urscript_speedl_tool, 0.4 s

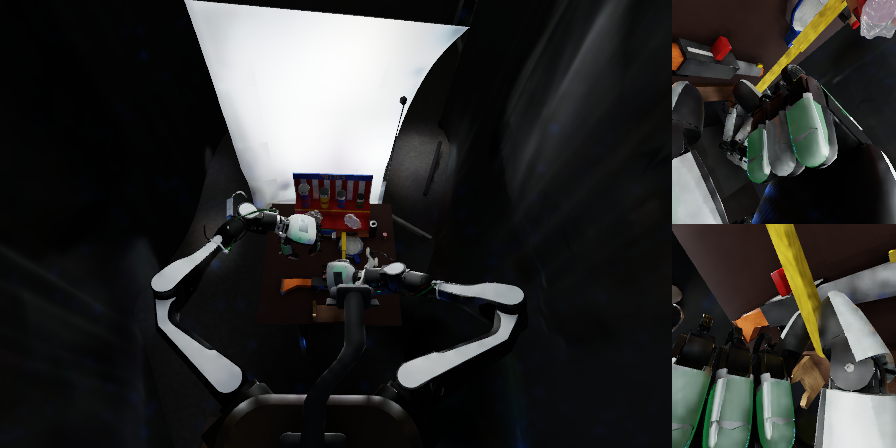R 33 1060 462, -1 99 -11, 100 1 -4, 10, tips 48 89 64, 47 55 69, 21 76 6, 35 74 -11, 48 72 -25. L -97 1016 528, 13 83 -55, 98 -1 21, 27, tips 31 -97 73, 31 -43 75, 20 -73 13, 36 -71 1, 49 -73 -16. Camera 1123, 1 84 54, 100 -1 0

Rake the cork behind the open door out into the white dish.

speedl(in_tool([0.023, 0.001, 0.012, 0.00, 0.00, 0.00]), a=5) # right
rq_move(255) # right
set_thumb([0.000, 0.000, 0.000]) # right
set_index([0.000, 0.000, 0.000]) # right
set_middle([0.000, 0.000, 0.000]) # right
set_ring([0.000, 0.000, 0.000]) # right
set_little([0.000, 0.000, 0.000]) # right
speedl(in_tool([0.000, 0.000, 0.000, 0.00, 0.00, 0.00]), a=5) # left
rq_move(169) # left
set_thumb([0.000, 0.000, 0.000]) # left
set_index([0.000, 0.000, 0.000]) # left
set_middle([0.000, 0.000, 0.000]) # left
set_ring([0.000, 0.000, 0.000]) # left
set_little([0.000, 0.000, 0.000]) # left
